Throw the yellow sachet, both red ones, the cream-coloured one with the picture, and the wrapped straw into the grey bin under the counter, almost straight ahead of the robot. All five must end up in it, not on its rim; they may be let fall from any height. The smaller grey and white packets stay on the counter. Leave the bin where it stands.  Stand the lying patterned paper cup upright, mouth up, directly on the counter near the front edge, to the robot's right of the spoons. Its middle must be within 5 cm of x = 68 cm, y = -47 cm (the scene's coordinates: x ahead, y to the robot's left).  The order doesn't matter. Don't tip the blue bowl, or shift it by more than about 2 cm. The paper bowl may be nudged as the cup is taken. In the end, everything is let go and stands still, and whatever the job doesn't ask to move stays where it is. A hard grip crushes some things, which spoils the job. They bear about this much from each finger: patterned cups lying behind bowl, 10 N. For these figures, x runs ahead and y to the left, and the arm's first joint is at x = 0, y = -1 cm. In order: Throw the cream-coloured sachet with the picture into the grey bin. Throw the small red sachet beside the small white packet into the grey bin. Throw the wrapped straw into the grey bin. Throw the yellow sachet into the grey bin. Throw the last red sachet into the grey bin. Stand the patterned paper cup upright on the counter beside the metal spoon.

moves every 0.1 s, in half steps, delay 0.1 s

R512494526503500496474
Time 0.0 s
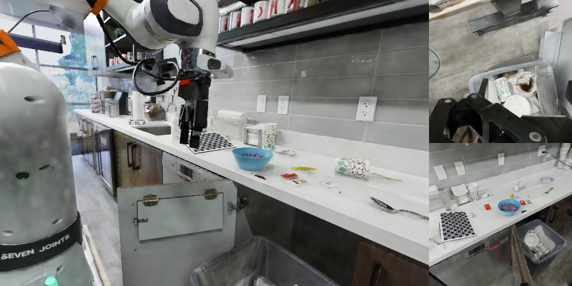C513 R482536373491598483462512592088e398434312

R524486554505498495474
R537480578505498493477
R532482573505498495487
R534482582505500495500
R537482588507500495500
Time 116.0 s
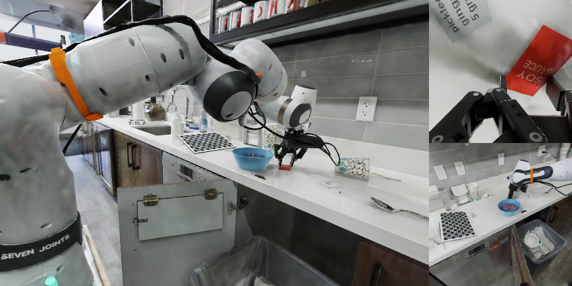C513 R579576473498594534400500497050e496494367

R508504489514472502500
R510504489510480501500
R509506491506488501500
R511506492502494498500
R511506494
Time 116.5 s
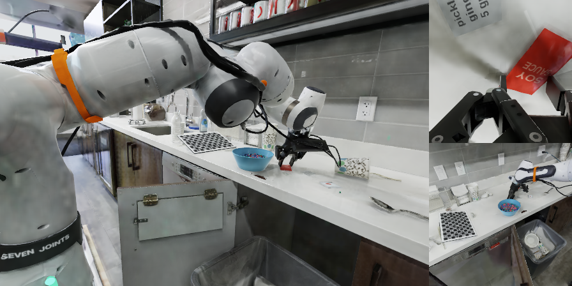C513 R578576473492591540401499483050e498496364

R511506494
R513506494
R513506494
R511506494
R511506494
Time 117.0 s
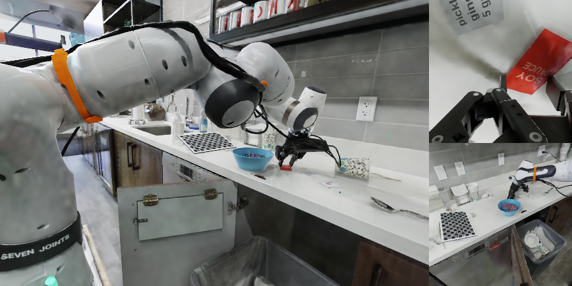C513 R578576472492591540402499482050e498496364

R509506495
R507506497
R505506497
R504506499
R502506498
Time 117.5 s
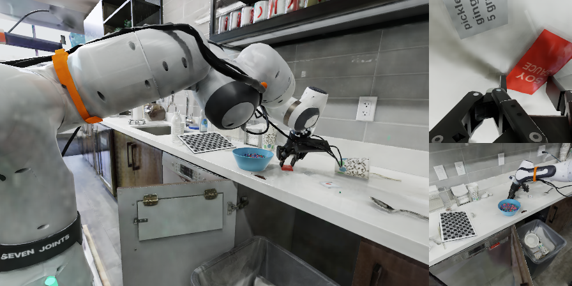C513 R579576472492591540402499482050e498496364

R502506498
R502506500
R502506500
R502506500
R500506500
R500506500
R500506500
R500506500
R500502498490512499500
R501500496482524497500
R499502494476534496500
R499502492470540496500
R497502491470542496500
R496502489472544496500
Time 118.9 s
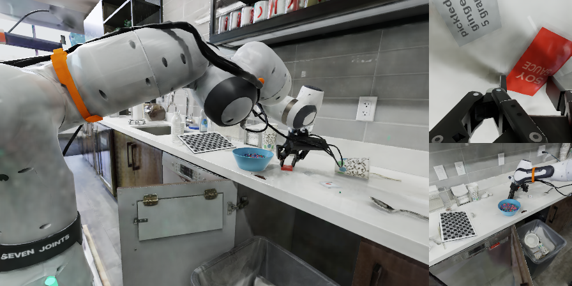C513 R580576472496594535400498495050e496495367

R496500485476546498500
R494500483478546499500
R494504485482534499500
R494506485486522498500
R494506487488514498495
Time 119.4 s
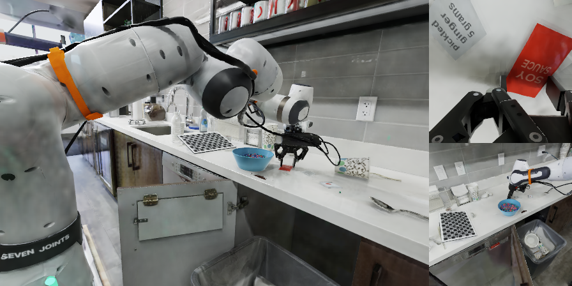C513 R580576471503597526401498517050e494494370

R494506487490510499495
R494506487490510499500
R492508489490508499500
R492508489490508499500
R492508489490508499500
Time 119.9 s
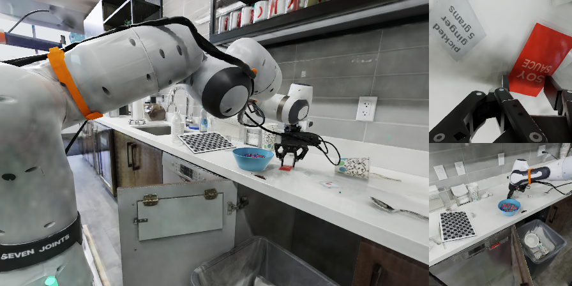C513 R580576471503597525402499519046e494494371

R492508489490508499500
R492508489490508499500
R492508489490506499500
R492508489492506499500
R492508489492498499500
R490506488494490499500
R488506486494482497500
R488506486496476497500
R486506486498474500500
R486508486500472500500
R486508486502470502500
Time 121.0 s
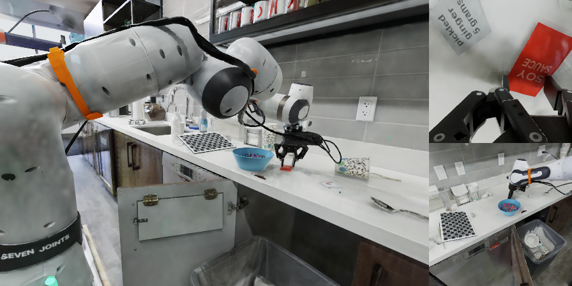C513 R580576471502597525400501506045e494494370

R486508486502468502500
R486508484504468503500
R486508486504470503500
R486508484504474503500
R487508482502478502500
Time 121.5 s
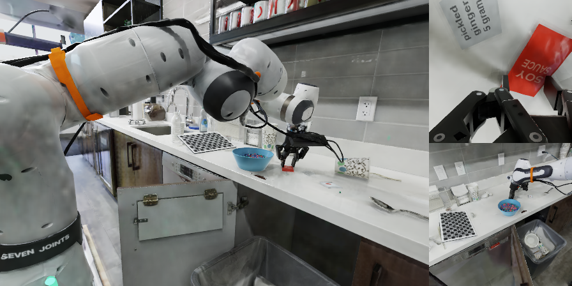C513 R580576469498596528401501488045e495494368

R489508476497484504500
R490508470493486503500
R491508466490490501500
R493508465488492500500
R495508469490494501500
